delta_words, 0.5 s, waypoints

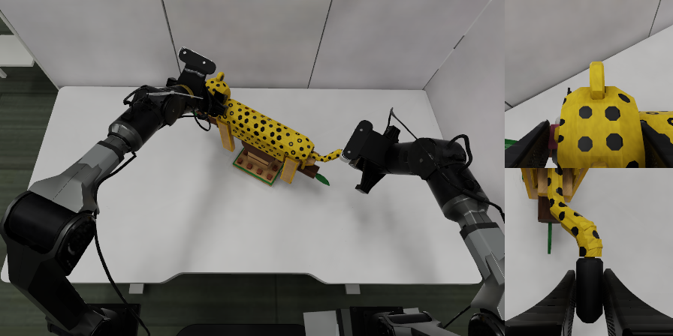R 239 636 327, -24 88 42, 50 -27 83, 19. L -87 625 494, 33 67 66, 87 6 -49, 61. Camera 856, 1 90 43, 100 -2 0

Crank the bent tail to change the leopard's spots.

R left 9 up 6 near 16 tipleft 1 close 6 L right 0 tipnear 1 close 40
